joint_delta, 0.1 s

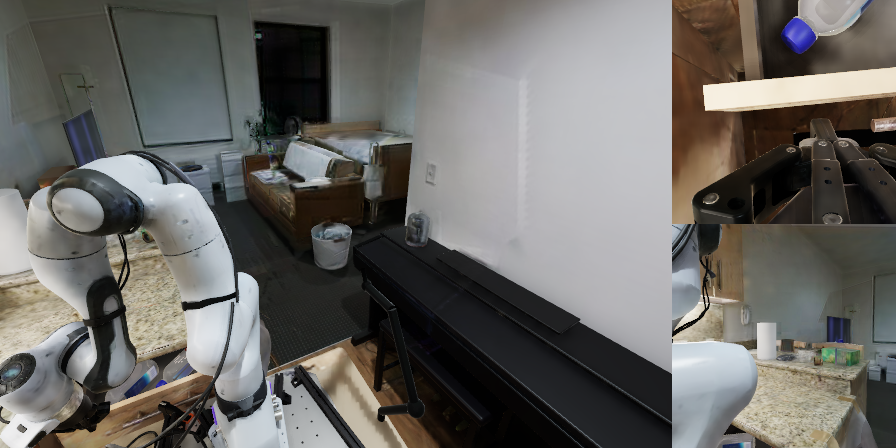R joints 64 12 2 -153 -67 158 -42, 169 352 -37, 34 -4 -94, -9 -100 1, 0. Camera -576 45 757, 80 -43 -41, -47 -88 0

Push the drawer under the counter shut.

R532588471548325510643500
